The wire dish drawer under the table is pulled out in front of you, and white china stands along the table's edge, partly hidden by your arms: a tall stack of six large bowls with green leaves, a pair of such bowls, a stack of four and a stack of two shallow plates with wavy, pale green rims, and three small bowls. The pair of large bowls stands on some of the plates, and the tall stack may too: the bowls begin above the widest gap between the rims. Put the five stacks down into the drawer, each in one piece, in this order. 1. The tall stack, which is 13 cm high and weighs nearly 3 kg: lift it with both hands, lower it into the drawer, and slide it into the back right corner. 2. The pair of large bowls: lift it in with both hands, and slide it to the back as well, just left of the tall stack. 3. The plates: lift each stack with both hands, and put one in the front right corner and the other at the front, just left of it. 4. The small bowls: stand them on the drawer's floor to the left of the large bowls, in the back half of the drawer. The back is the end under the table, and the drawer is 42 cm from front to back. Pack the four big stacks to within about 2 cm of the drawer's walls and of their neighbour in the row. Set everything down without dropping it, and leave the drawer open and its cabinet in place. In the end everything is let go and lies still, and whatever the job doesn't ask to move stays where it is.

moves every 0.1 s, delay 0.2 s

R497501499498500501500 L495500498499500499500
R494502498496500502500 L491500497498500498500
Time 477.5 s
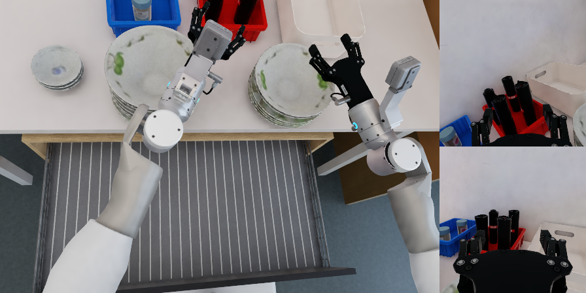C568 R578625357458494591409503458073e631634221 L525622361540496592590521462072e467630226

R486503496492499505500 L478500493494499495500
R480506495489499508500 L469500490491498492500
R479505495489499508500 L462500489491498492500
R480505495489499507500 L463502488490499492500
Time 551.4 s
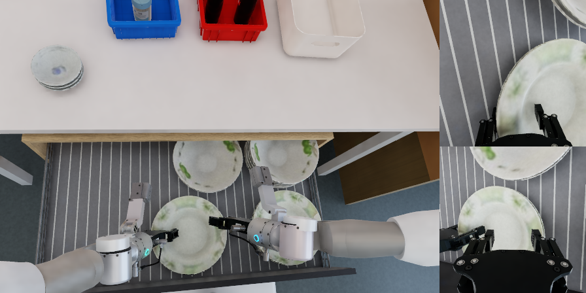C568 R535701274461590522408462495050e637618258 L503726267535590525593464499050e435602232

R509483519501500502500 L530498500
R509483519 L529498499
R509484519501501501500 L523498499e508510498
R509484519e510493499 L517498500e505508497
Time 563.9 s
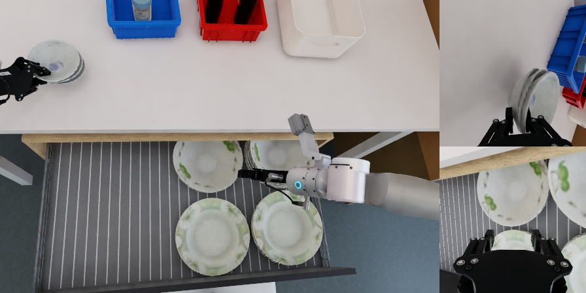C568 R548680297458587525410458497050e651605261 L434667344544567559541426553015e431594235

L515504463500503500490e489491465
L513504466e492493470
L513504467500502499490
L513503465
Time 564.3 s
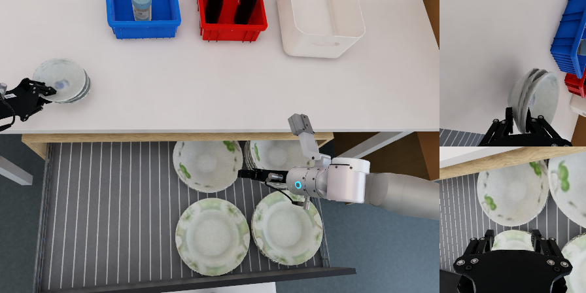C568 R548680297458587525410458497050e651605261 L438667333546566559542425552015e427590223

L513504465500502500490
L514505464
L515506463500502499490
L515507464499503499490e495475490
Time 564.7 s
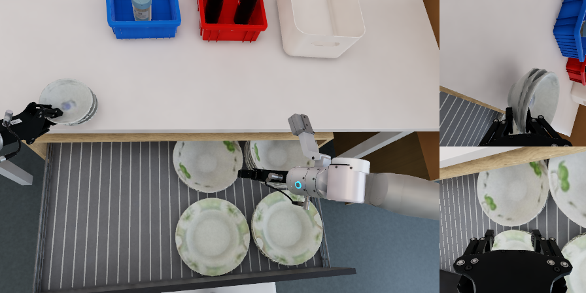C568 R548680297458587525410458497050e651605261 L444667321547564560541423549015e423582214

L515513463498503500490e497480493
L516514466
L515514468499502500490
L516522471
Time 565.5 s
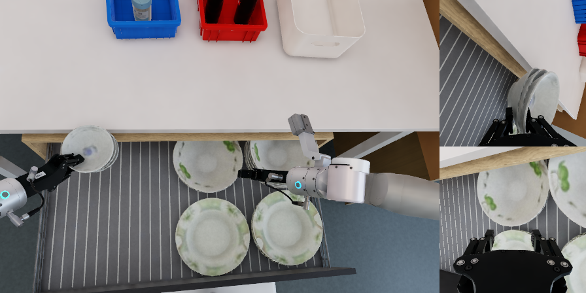C568 R548680297458587525410458497050e651605261 L455677299552563558542422546015e422574209

L512536493
L511535496
L510537498e516540493
L511537498e517540496
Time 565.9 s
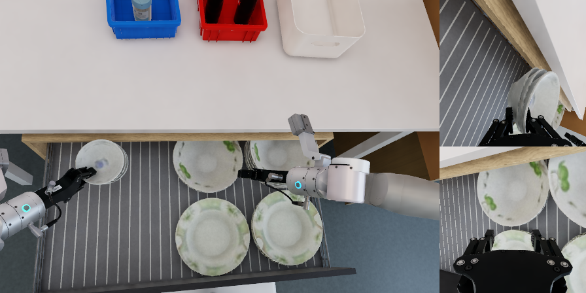C568 R548680297458587525410458497050e651605261 L459689296552563558542422546015e425586206

L510535501
L510535502
L511535501
L511534504
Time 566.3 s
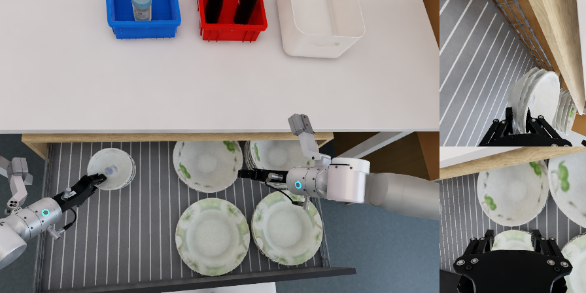C568 R548680297458587525410458497050e651605261 L463704296551563558542422546015e431600206

L511534508
L508529507
L505524504
L501517501
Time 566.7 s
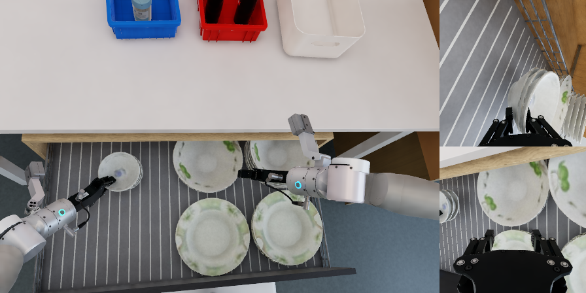C568 R548680297458587525410458497050e651605261 L467717299552563558542422546015e439612210

L502512500
L502508499
L502506498
L502504497500501500520
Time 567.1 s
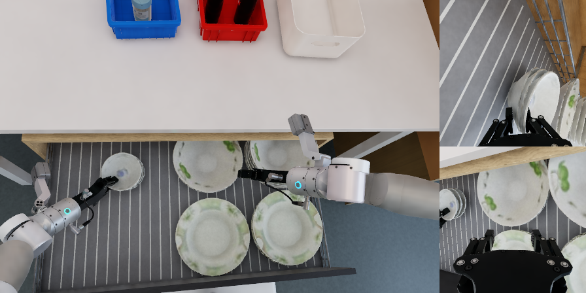C568 R548680297458587525410458497050e651605261 L467723300551563559542422547015e443616214

L502503497500501500520
L502503496499501500516
L502504495
L502504494
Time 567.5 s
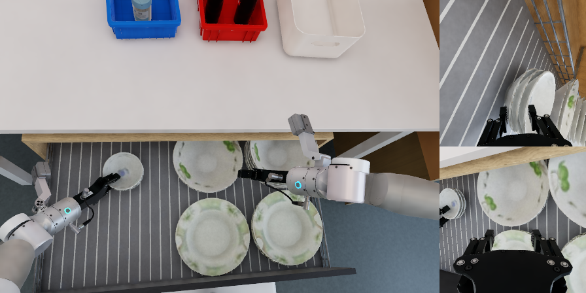C568 R548680297458587525410458497050e651605261 L467723301552562559541421546032e444617215

L501503496
L501502497
L498498495
L495495493
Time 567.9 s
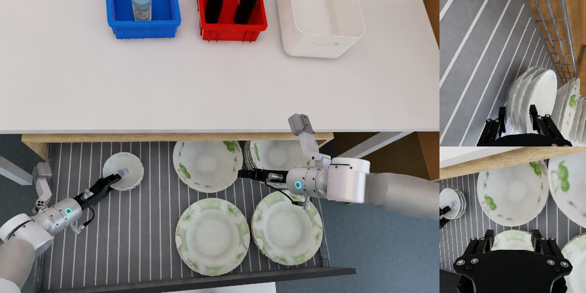C568 R548680297458587525410458497050e651605261 L467724300552562559542422546033e444617215

L488488489
L484483486
L482474485
L483467487
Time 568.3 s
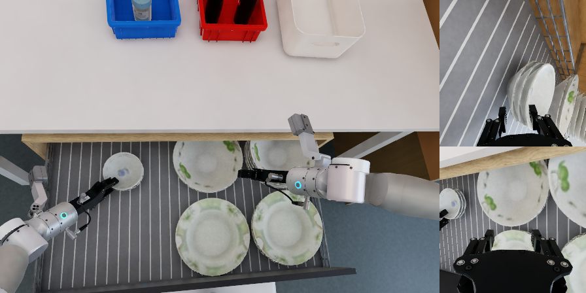C568 R548680297458587525410458497050e651605261 L465721296553562558542422546033e441613212

L483457491
L484452493
L487456494
L490464494e485464492
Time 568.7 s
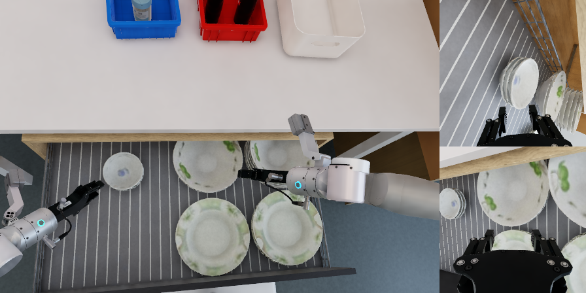C568 R548680297458587525410458497050e651605261 L458706292552562558541422547033e432601205

L494476495e491476495
L495484498
L498493499
L499496501
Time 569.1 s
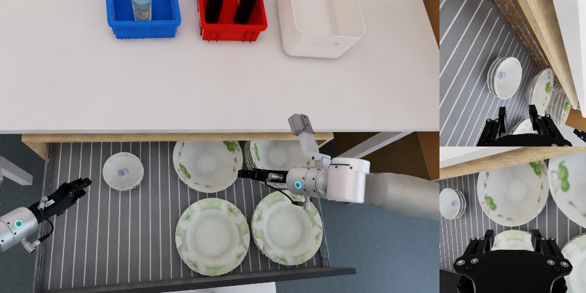C568 R548680297458587525410458497050e651605261 L455694290552563558542422547033e426589203

L500498502
L499498502
L499498502
L499498503
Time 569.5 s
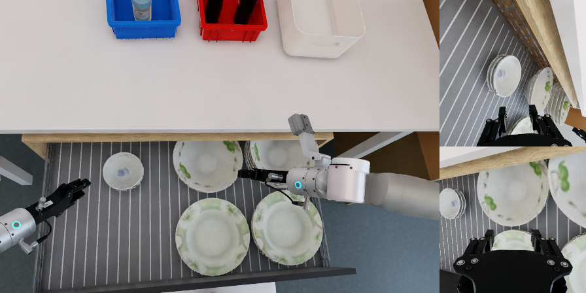C568 R548680297458587525410458497050e651605261 L455693289552563558542422547033e425587203

L499499502
hold
hold
hold
hold
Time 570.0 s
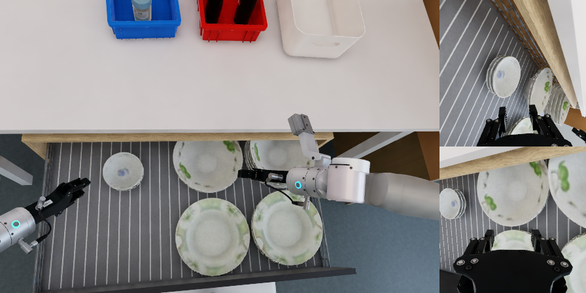C568 R548680297458587525410458497050e651605261 L455693290552563558542422546033e425587203

hold
hold
hold
hold
